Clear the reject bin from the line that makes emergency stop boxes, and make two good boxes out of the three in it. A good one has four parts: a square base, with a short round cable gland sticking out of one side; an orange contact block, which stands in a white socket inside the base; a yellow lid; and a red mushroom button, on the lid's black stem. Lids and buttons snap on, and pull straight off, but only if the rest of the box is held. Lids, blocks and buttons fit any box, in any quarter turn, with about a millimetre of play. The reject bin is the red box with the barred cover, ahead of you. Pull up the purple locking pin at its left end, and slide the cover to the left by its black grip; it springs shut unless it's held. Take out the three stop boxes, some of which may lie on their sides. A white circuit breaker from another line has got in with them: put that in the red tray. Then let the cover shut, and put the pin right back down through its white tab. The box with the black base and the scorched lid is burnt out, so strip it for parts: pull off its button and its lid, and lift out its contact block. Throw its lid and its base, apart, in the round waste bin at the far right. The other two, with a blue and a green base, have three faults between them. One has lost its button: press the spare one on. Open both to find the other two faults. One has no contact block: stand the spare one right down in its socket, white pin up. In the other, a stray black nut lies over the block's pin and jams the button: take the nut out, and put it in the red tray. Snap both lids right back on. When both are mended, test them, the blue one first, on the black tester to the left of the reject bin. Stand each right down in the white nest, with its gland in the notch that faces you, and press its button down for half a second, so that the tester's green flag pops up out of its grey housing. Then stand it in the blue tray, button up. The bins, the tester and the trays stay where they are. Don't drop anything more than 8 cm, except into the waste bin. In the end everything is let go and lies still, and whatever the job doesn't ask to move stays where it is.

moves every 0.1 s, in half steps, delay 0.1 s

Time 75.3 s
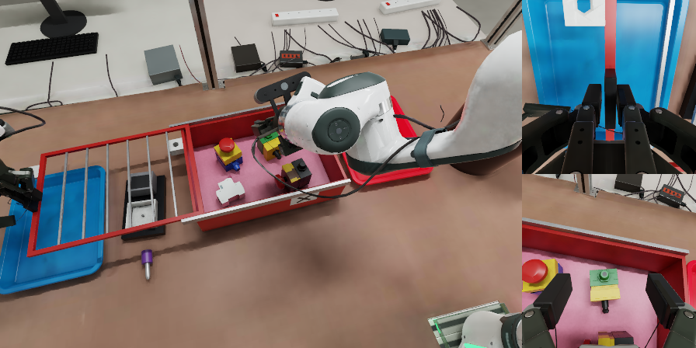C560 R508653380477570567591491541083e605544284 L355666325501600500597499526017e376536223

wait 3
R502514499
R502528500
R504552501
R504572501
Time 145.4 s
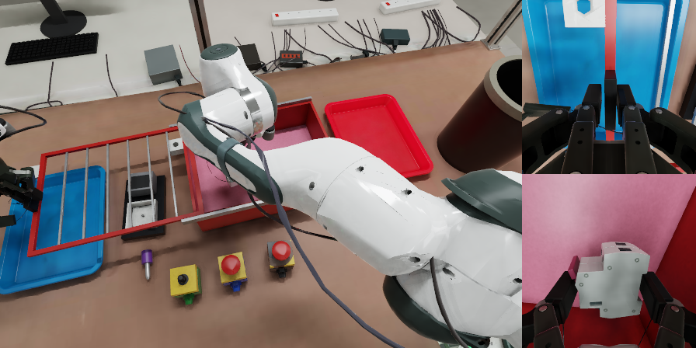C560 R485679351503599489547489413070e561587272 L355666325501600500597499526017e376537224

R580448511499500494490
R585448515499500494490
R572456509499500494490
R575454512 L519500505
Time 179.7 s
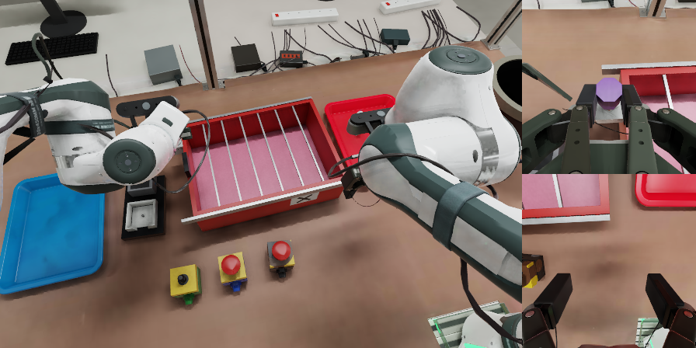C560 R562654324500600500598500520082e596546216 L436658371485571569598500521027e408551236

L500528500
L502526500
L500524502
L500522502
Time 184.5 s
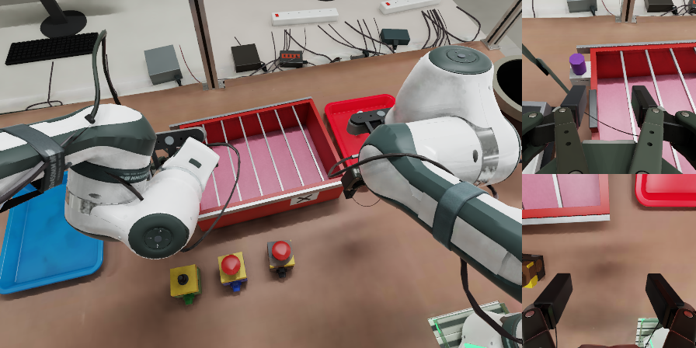C560 R562654324500600500598500520082e596546216 L456647349487562577598498518051e408541220

L528502435507498504500
L534504430507500504500
L537504427507500506500
L525504438505498505500
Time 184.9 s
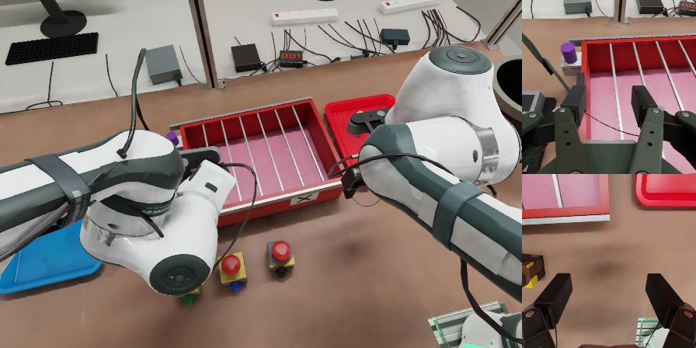C560 R562654324500600500598500520082e596546216 L463647340487558580598498518051e409540216

R497484497 L531504433507500504500
R491466494 L534506428507500504500
R491464494 L524506438505500503500
R473474483 L529508433507500506533
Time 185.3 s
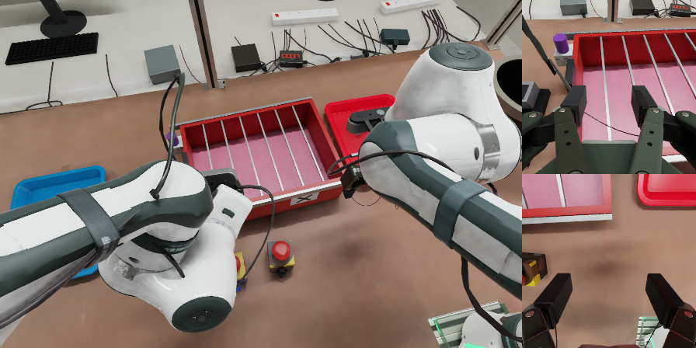C560 R561653324499600499598501520082e596546216 L470648332487555583599498517050e411539213

R454488468502502499500 L534510430507500506533
R457498467 L525508440507498504532
R446510460 L532512436507500504520
R440520459504502499500 L535516432509500504509
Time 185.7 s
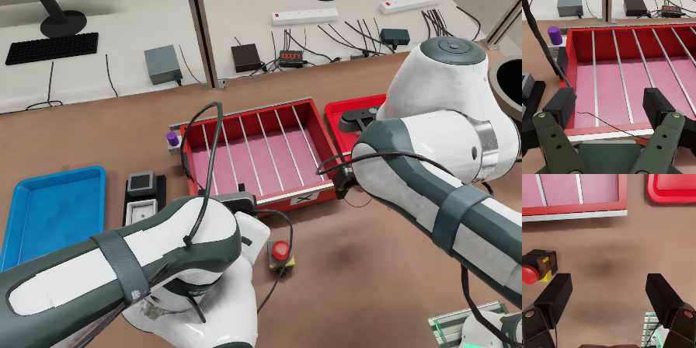C560 R555651321499600499598501520082e596546215 L477649323487551585599498516079e413539211

R449520465 L526518445507500506500
R441524465 L531524440507498506500
R432528465505504503500e495510488 L538530437509498506500
R441524473505504503500e496508491 L529530447507498506500
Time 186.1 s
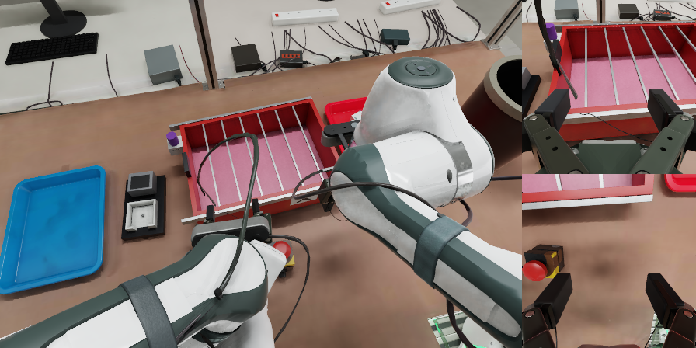C560 R548654315501600498598499519082e596547213 L484649315488547587599497515083e415540208

R433528471505504505500 L537536443506498508500
R425532469504504507500 L541538440506498508500
R434528476502504507500 L534534453505498505500
R430530475502504507500 L542538448507496506500
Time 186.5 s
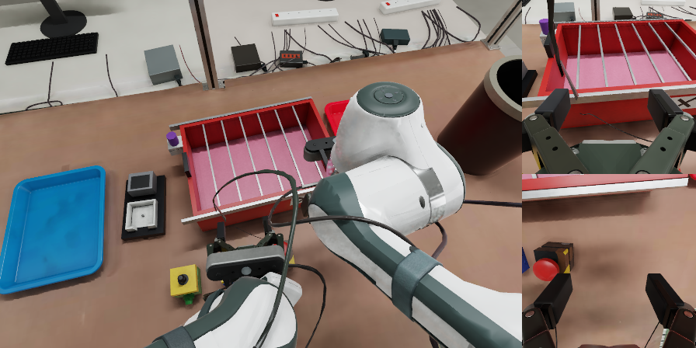C560 R539658309502600499598498518082e594549212 L490651306489543590599498514083e419541206

R424534475502506507500 L546542445507496506500
R433528481502506507500 L541540452507496506500
R427532478502504507500 L544548447505494505500
R423532477502504507500 L545554443506494508500
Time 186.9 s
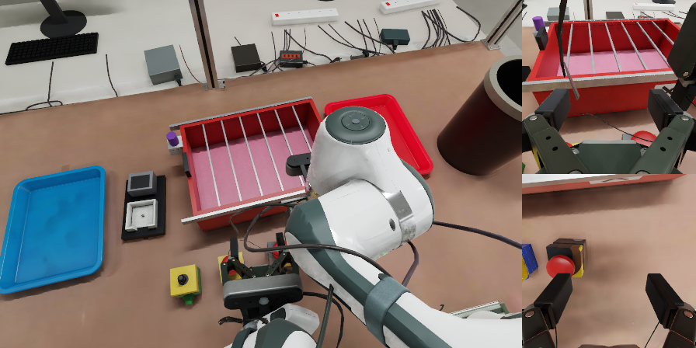C560 R531663304503600499599497516082e592550212 L497654298490538592599497512083e424544204

R431528481504504507500 L537552449504492507500
R429532480504504507500 L538560446504492507500
R425534479504504507500 L539568444505492505500
R430532483507504506500 L535566449503492505500
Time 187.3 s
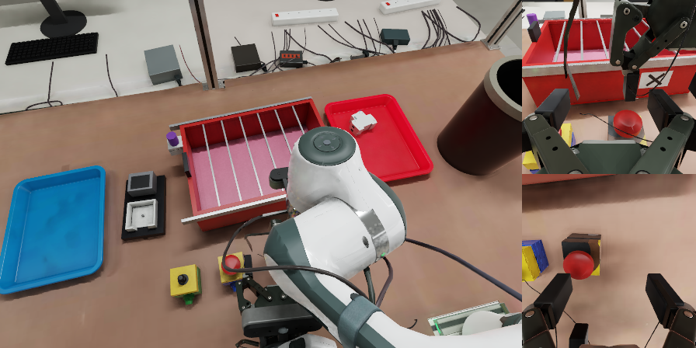C560 R523668298502600498599498515082e589552213 L505658290491533594599497510083e431549202

R441536490507504506500 L533578448504492507500
R449538498507504506500 L530586452504492507500
R460534505507504506500 L523582458504492507500
R469522511507504506500 L514586468504490507500
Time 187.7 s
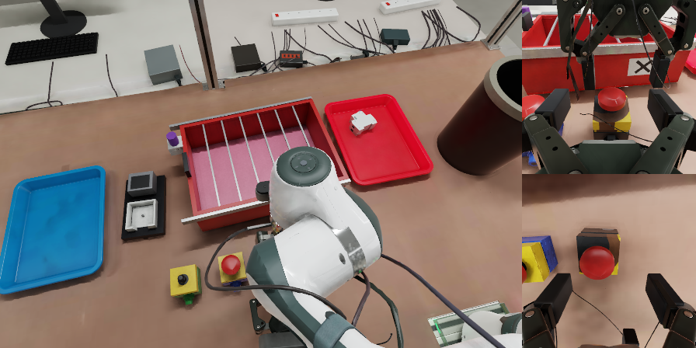C560 R516673294502600497599498514082e586555213 L512665283492529595600497509083e439556200

R472510512507502506500 L505582479502490507500
R474500512507502506500 L499576485502490507500
R475498510506502508500 L495568488501490506500
R475498508506502508500 L492552492499490506500
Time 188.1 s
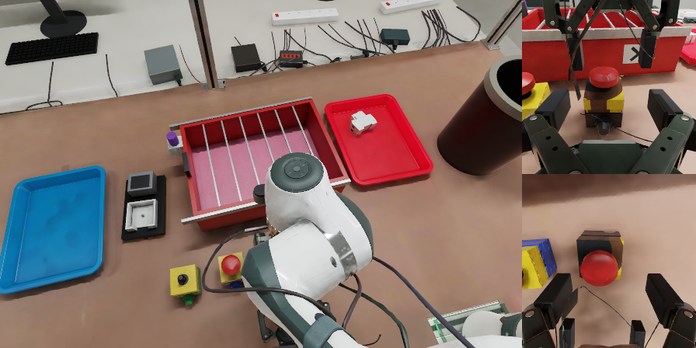C560 R516676295503600498599498514082e584557213 L515674280492525596600497509083e445564199

R477498509506502508500 L489544495499490506500
R482498508505500505500 L486540499497492505500
R488500505 L484540500497492505500
R495500503 L481542502497492505500
